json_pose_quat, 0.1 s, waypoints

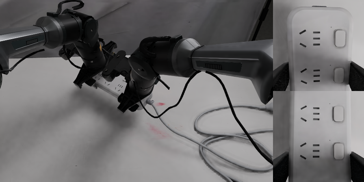R 425 3 78, 47 13 -87, 74 -59 31, 73. L 512 115 83, 38 -4 -92, 74 -58 33, 73. Camera 8 -9 483, 73 2 -68, 1 -100 -3
{"right": {"position": [0.425, 0.003, 0.078], "rotation": [0.052, 0.857, 0.449, 0.246], "gripper": 0.073}, "left": {"position": [0.512, 0.115, 0.083], "rotation": [0.108, 0.874, 0.444, 0.163], "gripper": 0.073}}

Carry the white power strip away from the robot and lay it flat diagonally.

{"right": {"position": [0.468, 0.009, 0.073], "rotation": [0.118, 0.858, 0.425, 0.264], "gripper": 0.067}, "left": {"position": [0.562, 0.111, 0.075], "rotation": [0.168, 0.879, 0.409, 0.176], "gripper": 0.067}}
